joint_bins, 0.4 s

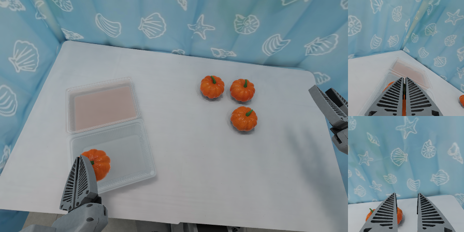R joints -129 -4 18 -155 33 -18 -1, 424 -302 203, 98 -1 -18, -6 -97 -25, 54. L joints 145 7 -11 -150 -42 0 10, 342 322 120, 94 13 -33, 27 -87 42, 5. Camera 236 147 560, 41 -13 -90, -14 -99 7

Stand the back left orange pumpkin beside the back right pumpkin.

128 128 128 128 128 128 128 114 138 128 118 105 118 139 136 5
